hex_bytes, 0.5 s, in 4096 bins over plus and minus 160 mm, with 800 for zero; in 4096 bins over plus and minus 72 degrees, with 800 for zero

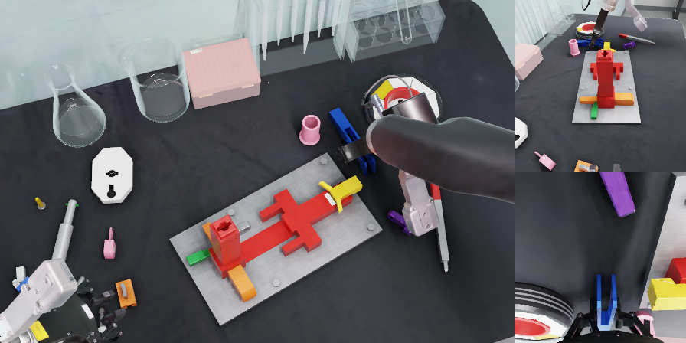R 161 1069 560, -16 92 37, -90 3 -44, 18. L -198 985 275, 62 62 47, 58 5 -82, 21. Camera 1089, 0 90 44, 100 0 0

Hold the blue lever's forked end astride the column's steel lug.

7827FC6CA7FE8047FBFFF800800800800800800B3F
